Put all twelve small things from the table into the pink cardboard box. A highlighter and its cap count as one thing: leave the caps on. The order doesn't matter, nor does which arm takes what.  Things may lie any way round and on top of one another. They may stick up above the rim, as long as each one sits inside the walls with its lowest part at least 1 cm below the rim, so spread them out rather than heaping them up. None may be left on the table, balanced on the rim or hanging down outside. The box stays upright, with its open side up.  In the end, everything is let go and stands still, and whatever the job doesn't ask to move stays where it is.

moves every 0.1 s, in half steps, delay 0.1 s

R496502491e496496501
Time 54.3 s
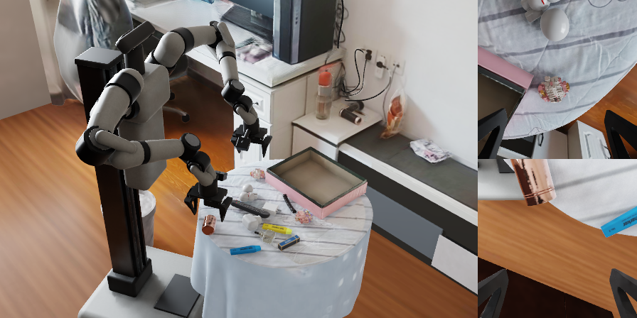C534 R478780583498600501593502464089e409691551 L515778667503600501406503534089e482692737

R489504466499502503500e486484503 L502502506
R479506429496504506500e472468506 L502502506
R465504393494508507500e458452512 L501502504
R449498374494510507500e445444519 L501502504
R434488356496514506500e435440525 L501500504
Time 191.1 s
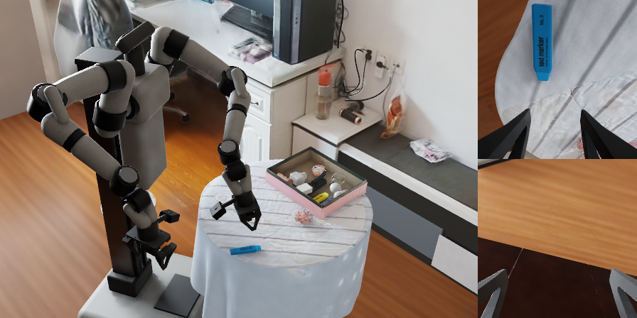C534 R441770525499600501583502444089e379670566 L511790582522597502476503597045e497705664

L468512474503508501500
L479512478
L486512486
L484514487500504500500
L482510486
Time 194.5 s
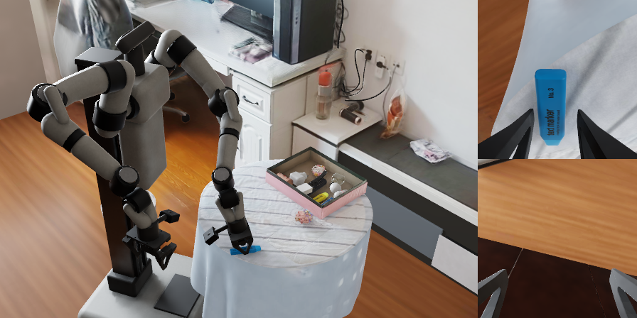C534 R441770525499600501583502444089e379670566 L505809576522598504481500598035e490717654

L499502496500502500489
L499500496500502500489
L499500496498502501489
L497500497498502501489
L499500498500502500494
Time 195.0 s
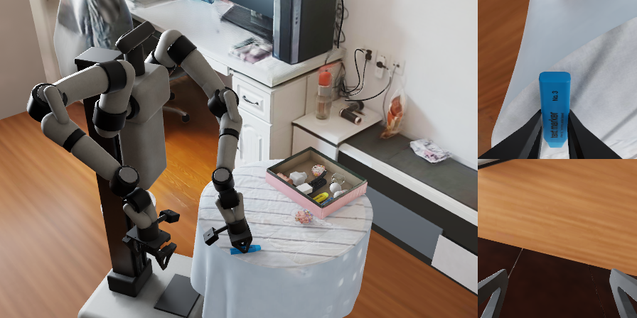C534 R441770525499600501583502444089e379670566 L506810576522597504481500598021e490717654

L499500496498502501494
L497482497498500501494
L497462497500500500504
L501430497
L509410501
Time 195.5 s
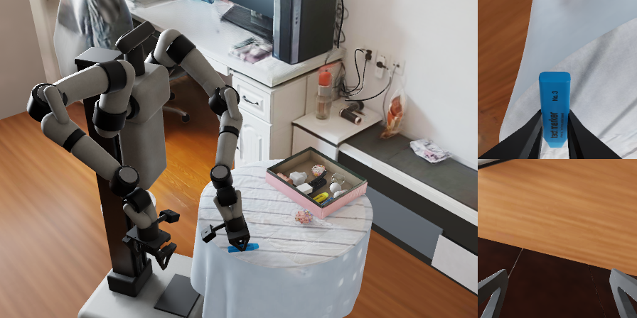C534 R441770525499600501583502444089e379670566 L503803575521598504483500599021e491714655

L511420502
L512442504
L507474506
L506490504
L503498503
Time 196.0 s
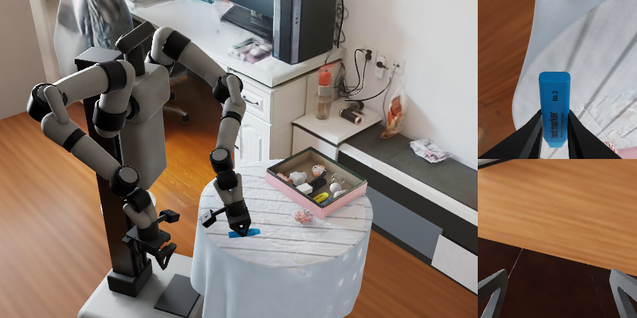C534 R441770525499600501583502444089e379670566 L505791575522597503483500599021e494706658

L503498503
L503498503
hold
hold
hold
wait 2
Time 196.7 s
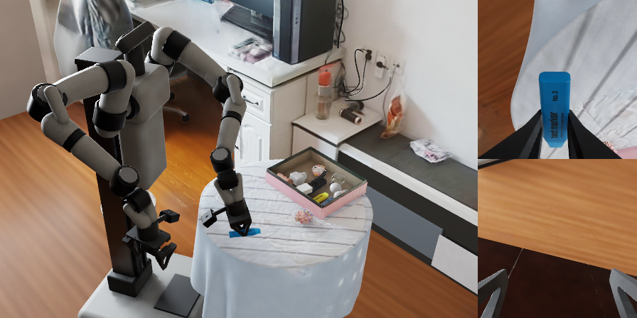C534 R441770525499600501583502444089e379670566 L505791576522597504483500598021e494706659

hold
L513494512
L526488524498496501500
L546484540499492498500
L555486547499488498500
L557488549500488500500
L558488550500488500500
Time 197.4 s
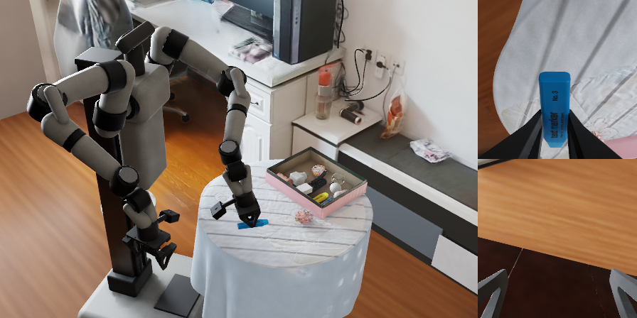C534 R441770525499600501583502444089e379670566 L514788585521598506475500597021e497703666

L556490551499488498500
L553492548499490498500
L555492547498490501500
L555494547498490501500
L555496549499490498500
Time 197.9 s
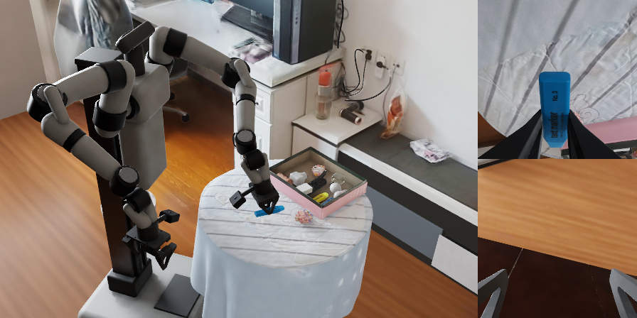C534 R441770525499600501583502444089e379670566 L528785598521597508464500593021e500700675

L553498548500490500500
L555496547498490501500
L559496548497490499500
L559500552499490498500
L556502551500488500500
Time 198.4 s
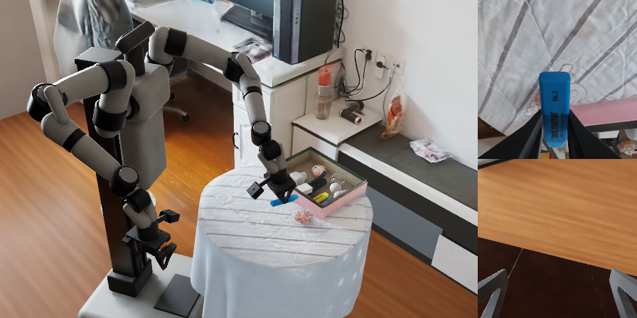C534 R441770525499600501583502444089e379670566 L541784610520597510456500590021e501698683

L555502547500488500500
L555504549499490498500
L554510550498490501500
L552512553498490501500
L554514552500488500500
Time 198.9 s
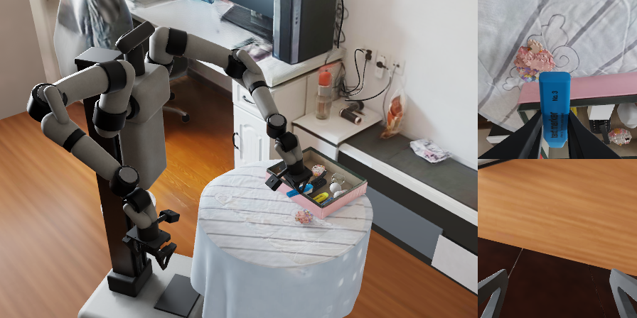C534 R441770525499600501583502444089e379670566 L554784621519597512448500585021e502698687

L552516551500490500500
L551520549500490500500
L552522551500490500500
L548532546500492500500
L541542540500494500500
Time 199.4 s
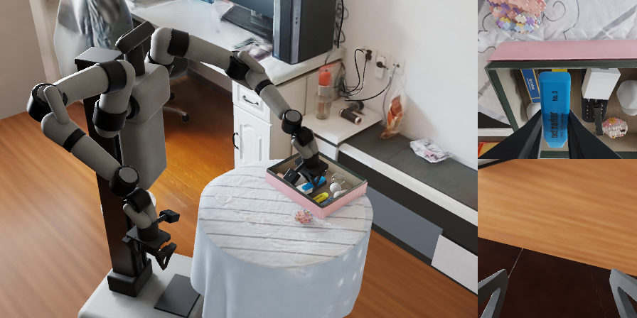C534 R441770525499600501583502444089e379670566 L568787634518598514439500579021e502701688

L518534519
L499542496
L494546485
L496550489
L494536496
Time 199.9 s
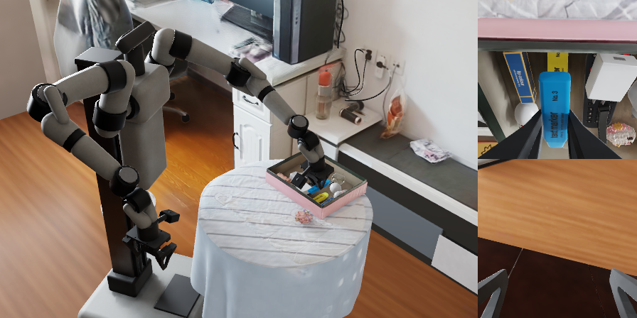C534 R441770525499600501583502444089e379670566 L572796638517597514436500577021e503706686

L495526493
L498522490
L496526491
L493526494
L495522493
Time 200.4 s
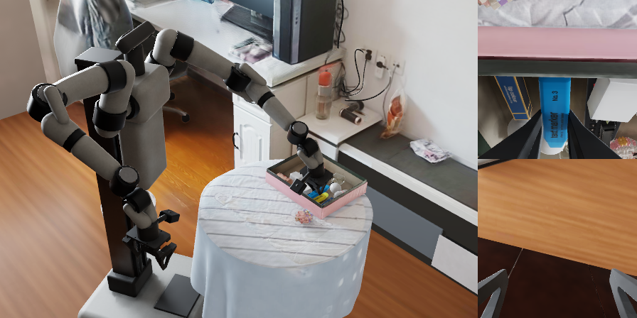C534 R441770525499600501583502444089e379670566 L572801638517597515436500577021e502710684

L499516492
L497516493
L495516491
L495518493
L497514493
